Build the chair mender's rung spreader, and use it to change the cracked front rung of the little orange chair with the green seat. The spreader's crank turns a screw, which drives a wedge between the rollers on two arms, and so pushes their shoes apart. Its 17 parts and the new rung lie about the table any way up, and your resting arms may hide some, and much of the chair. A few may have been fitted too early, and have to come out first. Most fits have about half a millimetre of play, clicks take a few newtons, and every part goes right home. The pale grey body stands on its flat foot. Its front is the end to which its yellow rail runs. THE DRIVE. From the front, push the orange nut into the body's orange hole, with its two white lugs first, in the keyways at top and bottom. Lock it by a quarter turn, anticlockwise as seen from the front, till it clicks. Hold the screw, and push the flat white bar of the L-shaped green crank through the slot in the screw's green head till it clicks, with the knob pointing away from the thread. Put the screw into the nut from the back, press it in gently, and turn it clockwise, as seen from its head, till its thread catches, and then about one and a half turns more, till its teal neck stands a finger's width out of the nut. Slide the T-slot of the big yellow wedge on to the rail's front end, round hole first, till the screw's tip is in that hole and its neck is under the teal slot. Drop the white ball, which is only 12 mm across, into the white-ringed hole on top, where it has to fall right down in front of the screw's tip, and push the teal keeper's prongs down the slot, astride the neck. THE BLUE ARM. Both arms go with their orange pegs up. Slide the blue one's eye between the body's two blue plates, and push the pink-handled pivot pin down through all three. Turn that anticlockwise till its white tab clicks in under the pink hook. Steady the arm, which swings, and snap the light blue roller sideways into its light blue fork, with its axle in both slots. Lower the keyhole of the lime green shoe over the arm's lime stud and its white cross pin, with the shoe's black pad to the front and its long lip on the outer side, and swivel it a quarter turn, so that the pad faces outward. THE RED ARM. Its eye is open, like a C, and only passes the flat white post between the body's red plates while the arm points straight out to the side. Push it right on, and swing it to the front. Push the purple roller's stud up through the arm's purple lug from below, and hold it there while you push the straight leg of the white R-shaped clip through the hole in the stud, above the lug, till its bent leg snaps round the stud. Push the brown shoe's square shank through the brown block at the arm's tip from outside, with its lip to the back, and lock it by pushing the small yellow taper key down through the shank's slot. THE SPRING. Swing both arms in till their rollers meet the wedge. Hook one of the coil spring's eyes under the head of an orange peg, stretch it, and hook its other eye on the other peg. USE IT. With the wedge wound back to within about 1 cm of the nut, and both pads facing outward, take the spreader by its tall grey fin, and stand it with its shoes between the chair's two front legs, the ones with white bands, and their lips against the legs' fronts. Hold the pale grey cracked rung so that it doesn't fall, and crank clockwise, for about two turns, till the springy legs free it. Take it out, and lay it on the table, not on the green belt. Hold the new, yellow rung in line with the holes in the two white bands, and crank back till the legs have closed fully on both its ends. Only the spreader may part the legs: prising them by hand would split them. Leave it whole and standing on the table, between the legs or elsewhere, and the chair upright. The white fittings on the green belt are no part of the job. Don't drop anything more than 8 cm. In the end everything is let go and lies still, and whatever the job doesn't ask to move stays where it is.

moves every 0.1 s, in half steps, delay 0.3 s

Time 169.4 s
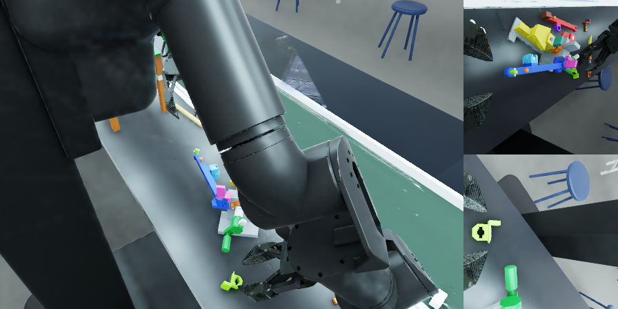C541 R505667342425564515519499598053e518568315 L470637446518567428403500475044e396537510

R492510504
R492510504e506496499
R491508506e506496499
R491508499
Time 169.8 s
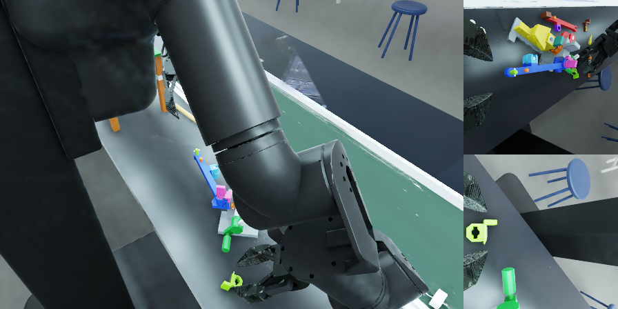C541 R501670343425564516520499598053e517569315 L470637446518567428403500475044e396537510

R494508501
R496504502
hold
R501500503503500499460
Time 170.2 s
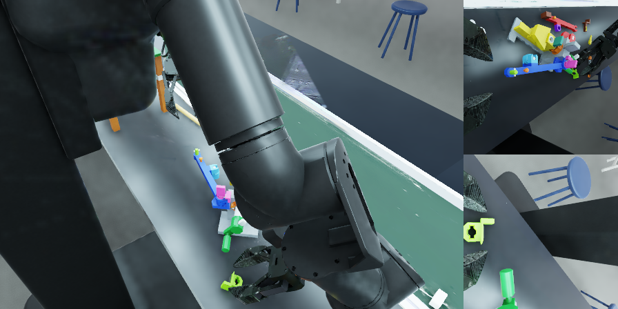C541 R500672343425564516520499598053e517569316 L470637446518567428403500475044e396537510

R501500503503500499460
R503500502500502500460
R503500502500502500466
R500500500500500500466
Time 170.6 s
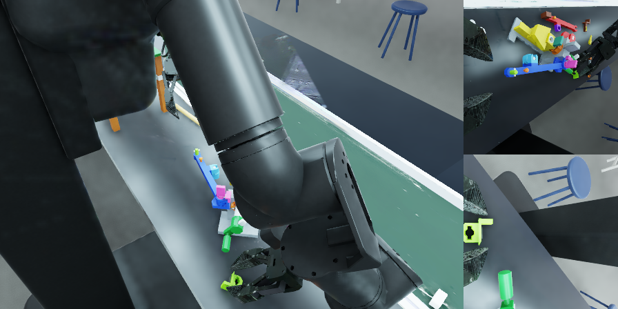C541 R499672343425564516520499598040e517569316 L470637446518567428403500475044e396537510

R500500500501500498466
hold
hold
hold
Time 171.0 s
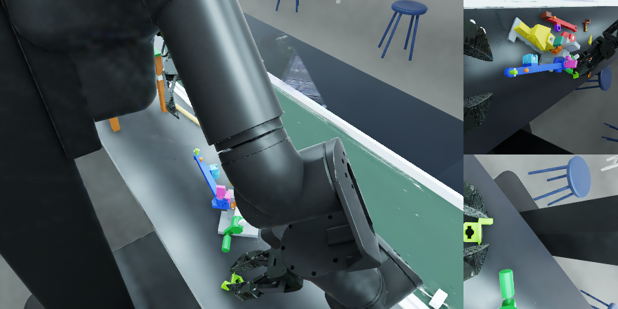C541 R499672344425564517521498598035e517569316 L470637446518567428403500475044e396537510

hold
R503468502
R507434507502500501490
R519420515509500504490
R535422528516500505490
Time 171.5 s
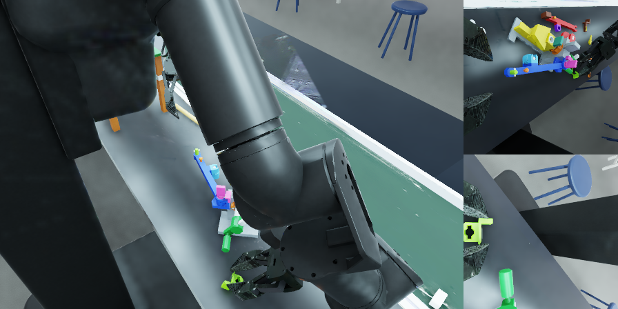C541 R500671345426565517521498598035e517568314 L470637446518567428403500475044e396537510

R548422544517502507490
R552422551517504507490
R537424560509514511490
R520424568502522516490
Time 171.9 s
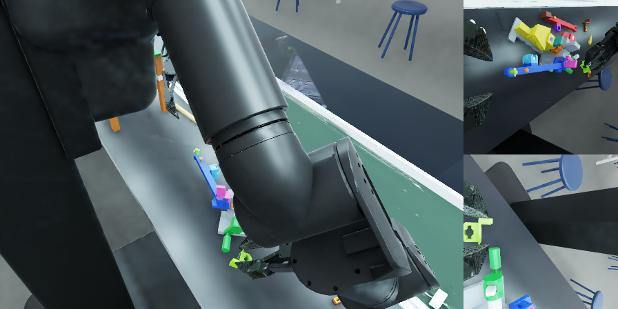C541 R505656350424560524523491597035e518562306 L470637446518567428403500475044e396537510

R484430571486530524490
R461440575476536530490
R437448571472540532490
R429454571471542533490
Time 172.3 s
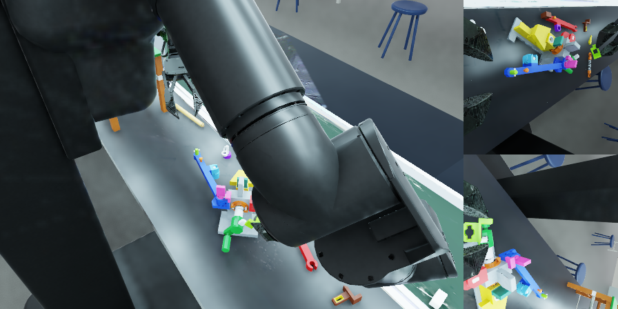C541 R512640364423552538539491592035e522555302 L470637446518567428403500475044e396537510

R420464567469542532490
R418468570471542529490
R412476569472540527490
R411482570472540525490
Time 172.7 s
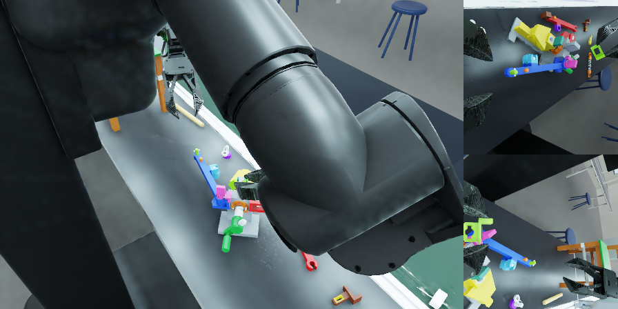C541 R503631381428544553565519573035e522545294 L470637446518567428403500475044e396537510

R414492575474536514490
R421498580475530505490e466540501
R436510590477520487490e458574520
R450518601481510471490
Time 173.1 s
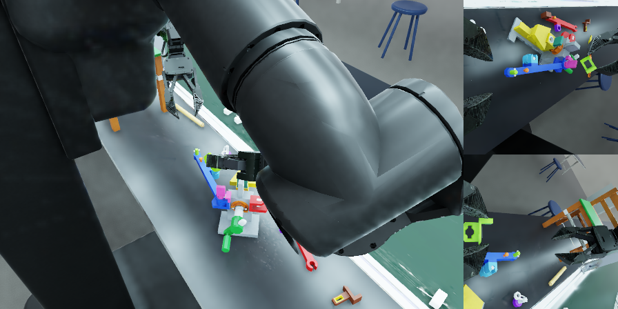C541 R488629396440546565579544542035e520542292 L470637446518567428403500475044e396537510

R467526608484498456490
R477532612482490447490
R480530618484486444490
R478528624485482442490
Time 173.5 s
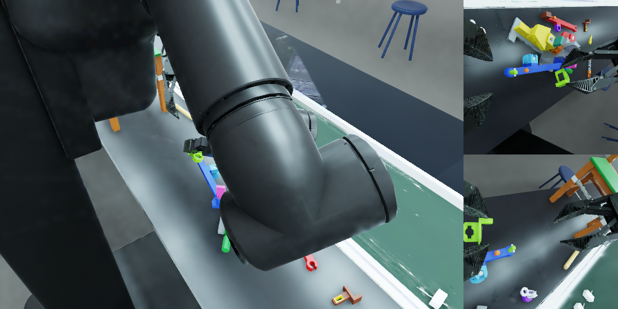C541 R479635409454564561588540523035e514553295 L470637446518567428403500475044e396537510

R479510582494488470490
R482488546504494493490
R497492512
hold
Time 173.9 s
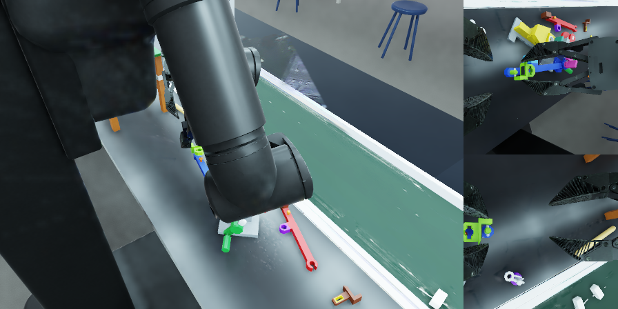C541 R476646428483588544596504528035e507579327 L470637446518567428403500475044e396537510

hold
hold
hold
R499502504506500502490
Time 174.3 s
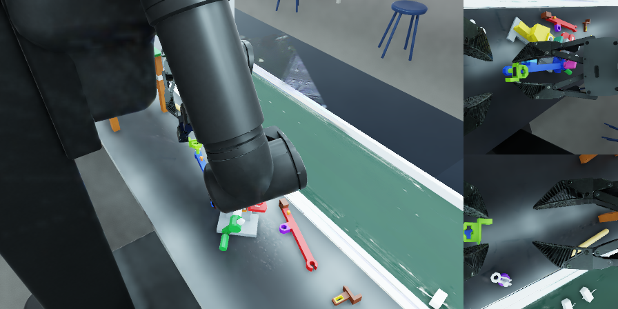C541 R475645432484588546596503529035e507580332 L470637446518567428403500475044e396537510

R500506507512502500490
R501516498512502500490
R498518496512500503490
R500514493
R500510488
R498502496
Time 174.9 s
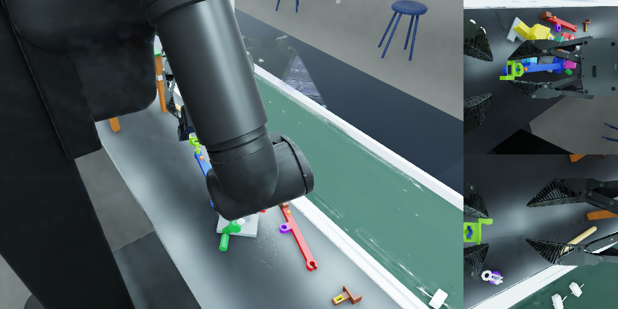C541 R475645435484582554596500528035e508579327 L470637446518567428403500475044e396537510

R497502498
hold
hold
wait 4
R498502499
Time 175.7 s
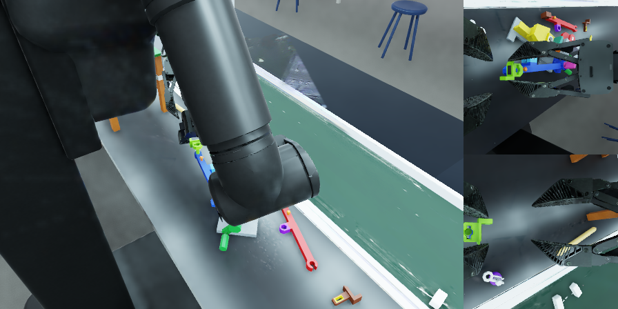C541 R475647434483582555596501528035e509577324 L470637446518567428403500475044e396537510

R499504497
R499504497
hold
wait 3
R501504498
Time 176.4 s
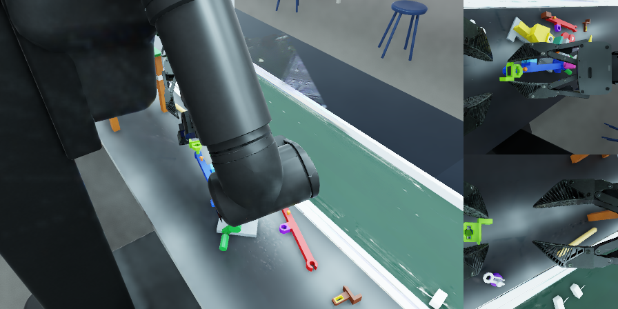C541 R475647433483582555596501528035e509577324 L470637446518567428403500475044e396537510

R501510498
R499514497
R498514499
R498514499
R501514498
R501514498
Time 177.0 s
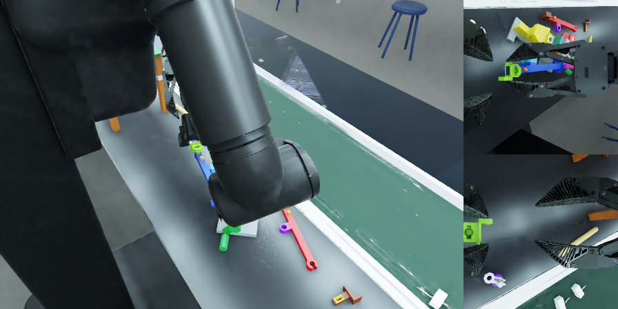C541 R475649433483582555596501528035e509577324 L470637446518567428403500475044e396537510

R501514498
R501510498
R501504498
hold
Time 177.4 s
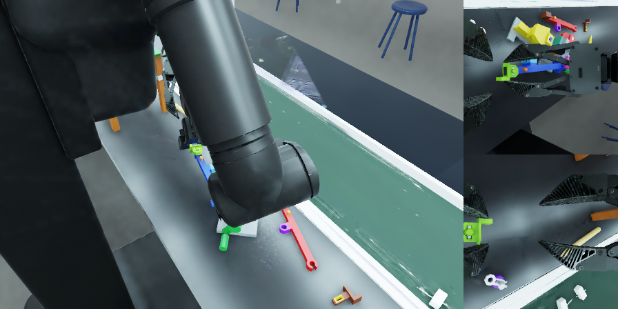C541 R475652433483582555596501528035e509577324 L470637446518567428403500475044e396537510

hold
R498502499498484499490
R495502497498468499490
R503500499501460498490
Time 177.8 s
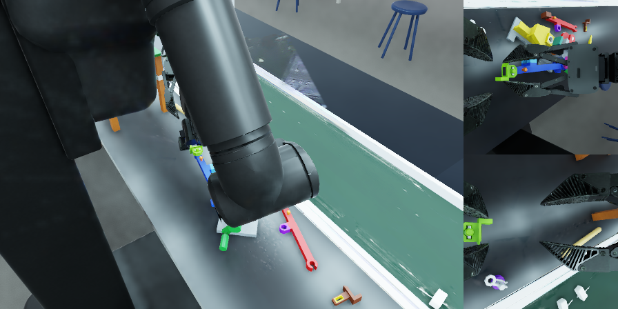C541 R475652433483582555596501528035e510577324 L470637446518567428403500475044e396537510

R506500499501460498490
R508500498502460497490
R507502500502460497490
R508502498501460496490
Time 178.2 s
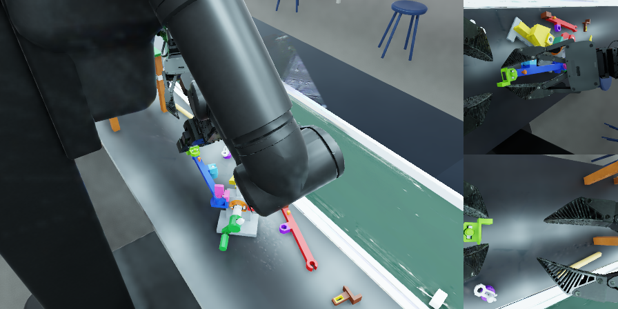C541 R472652432470581550587502549035e518574328 L470637446518567428403500475044e396537510

R508502498499460497490
R507502500499462497490
R507502500501462496490
R507502500502460497490
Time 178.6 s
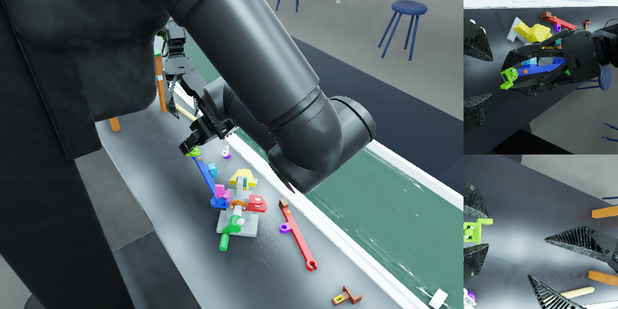C541 R471652431457581539569502572035e529569335 L470637446518567428403500475044e396537510

R508502498501460498490
R510502499501462498490e516488537
R510502499502462497490e512492539
R506502499501462498490
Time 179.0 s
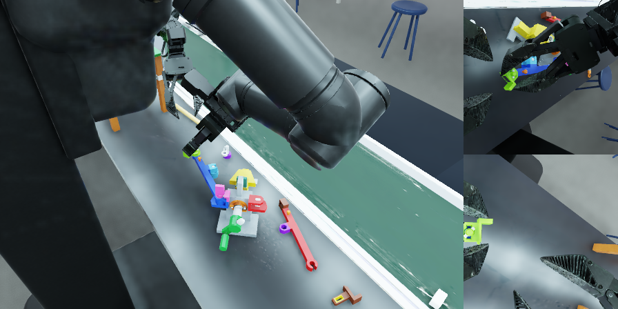C541 R471652430447581526545501589035e536565342 L470637446518567428403500475044e396537510

R504502498499460497490
R506502499499460497490
R506502499501460498490
R506502499501462498490
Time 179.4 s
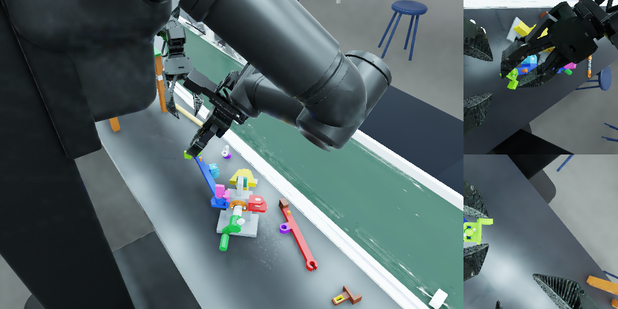C541 R471652429442581510518501598035e538563350 L470637446518567428403500475044e396537510

R506502499501462498490
R506502499501460498490
R506502499501460498490
R506502502499478497490e487504530
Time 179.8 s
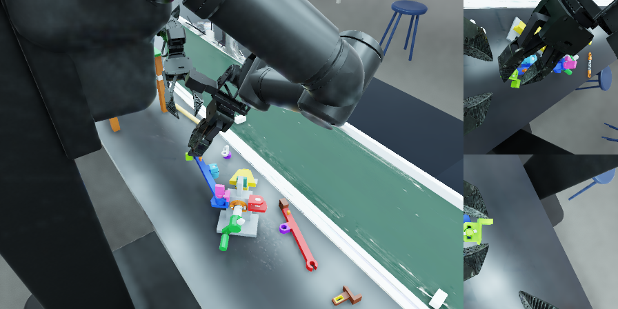C541 R471652427442581494490500599035e539561361 L470637446518567428403500475044e396537510

R504502505499494497490e491506506
hold
hold
hold
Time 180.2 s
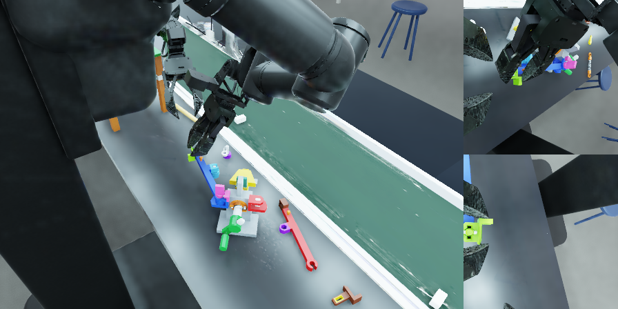C541 R472652427445581482469500595035e538561369 L470637446518567428403500475044e396537510

hold
R499500502500500500514
R498500499499500502514
R511470502499500502512
R521440504499500502506
R545434486498506499500
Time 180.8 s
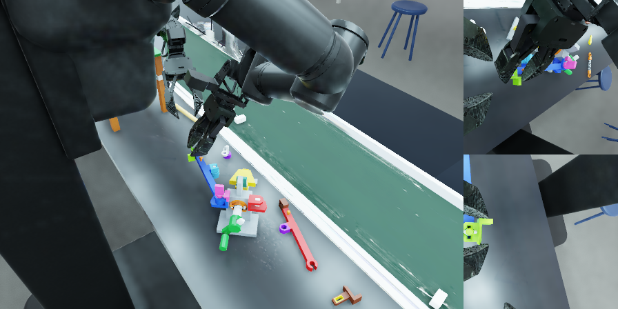C541 R472653427445581481469501595039e538561368 L470637446518567428403500475044e396537510

R559444462495512497500
R573458440489516495500e534474415
R576462432488518497500e527474408
R582472437487526506485 L522498481
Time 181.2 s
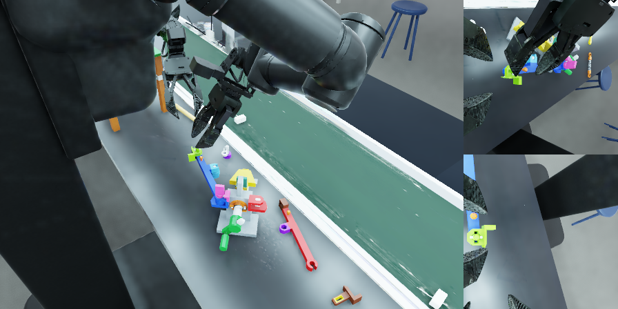C541 R477643425444581481472503596047e542557364 L470637446518567428403500475044e396537510

R591480442485532512485 L545496460
R606502459483546522489 L561486447501502498500
R611518473485556533500 L562486450
R611536463492568526500 L562486450
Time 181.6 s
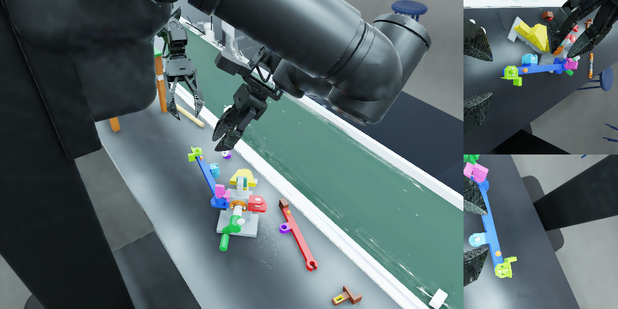C541 R492636413440578482486511598041e547552348 L472638444518568429403499475044e397538510

R602544447499574516500 L561488451501500498500
R590546425502578508500e464490380 L561486451
R585548417502580501500e458482379 L562486450501500498500
R574548410499578494500 L561488451e545542482
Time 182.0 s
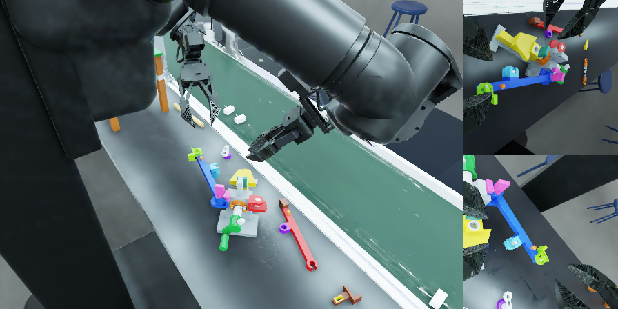C541 R513639407424565507524518595034e546550334 L483636434518568429403499475044e406545510

R570548405496576488500 L559486450503502499500e546544478
R558550401489568481500 L556488448
R547554397482560476500 L557486446
R528558399471548471500 L558490452
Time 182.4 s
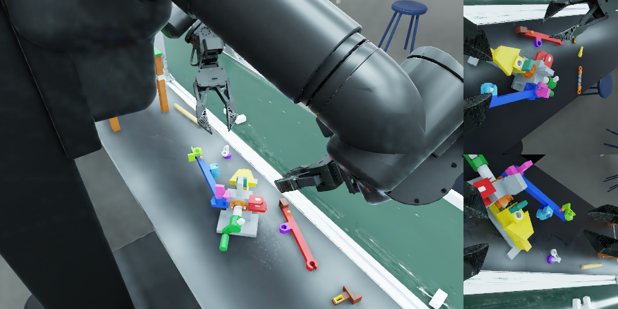C541 R531649393442565549573514567034e539546312 L495635424518570431403499475044e416552507

R514564395459538468500 L561490454503498499500
R499530444476518482500 L561490454
R487502487494502498500 L560488453
L538494475
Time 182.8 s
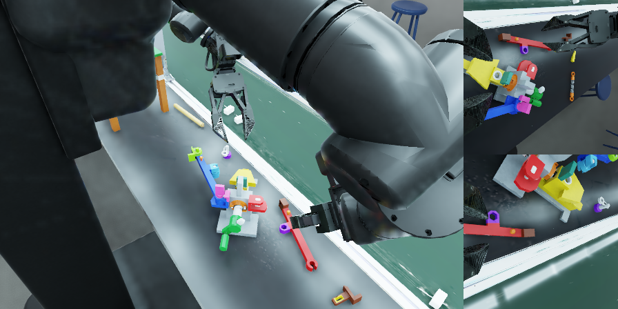C541 R543662373481583553595502530034e534536299 L506633414517570431403499475044e426559502

R498498503 L516496494
R499496504 L504500505
R499496504 L502500504
hold
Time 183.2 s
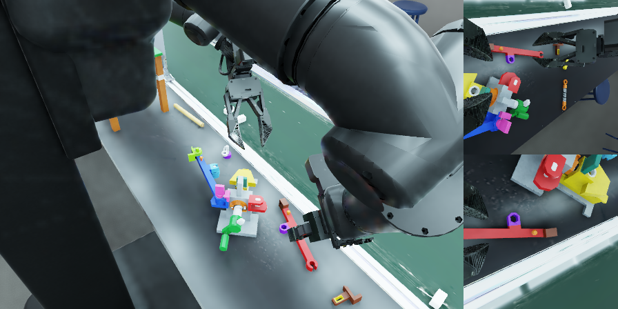C541 R542664368487587547597500526034e533533297 L515632406518570431403500475044e436563498

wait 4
R498516511
R498528518501500498500
R497532522
R495524516
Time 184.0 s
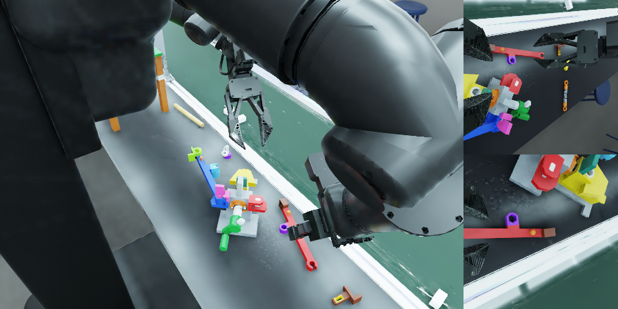C541 R542664369487587548597500526034e533534297 L515632407518571431403500475044e436562498

R494520513
R496518509
R496518507
R494518506
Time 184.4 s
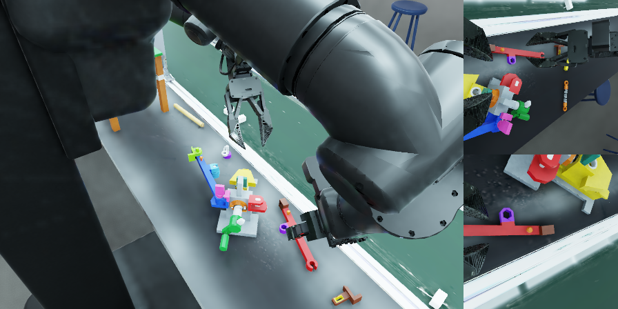C541 R542669373488587548597499526034e533539300 L515632407518571431403500475044e436562498

R494516506
R494516506
R497514505
R497508501
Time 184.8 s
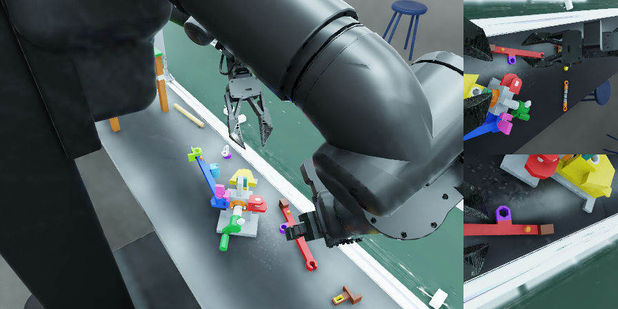C541 R542671374488587548597499526034e533541301 L515632407518571431403500475044e436562498

R497504498
R497502498500500500466
R497502498500500500466
R497502498500500500476
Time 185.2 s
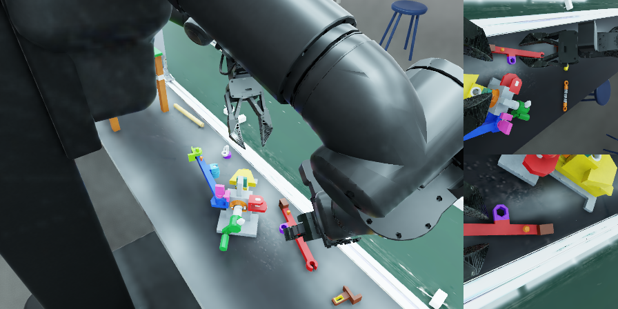C541 R542673376488587548597500526034e533543303 L515632407518571431403500475044e436562498

R498502499500500500485
R498502499500500500485
R498502499500500500485
hold
